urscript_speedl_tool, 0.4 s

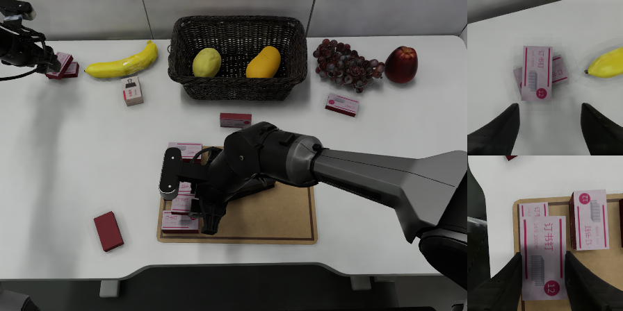R -68 606 215, -43 90 -3, 4 5 100, 36. L -416 615 540, 12 91 40, 97 -2 -25, 53. Camera 699, 0 89 45, 100 1 0

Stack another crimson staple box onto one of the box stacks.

speedl(in_tool([-0.007, -0.018, 0.011, -0.01, -0.07, -0.06]), a=5) # right
rq_move(193) # right
speedl(in_tool([0.006, -0.025, 0.009, 0.01, 0.07, 0.04]), a=5) # left
rq_move(121) # left
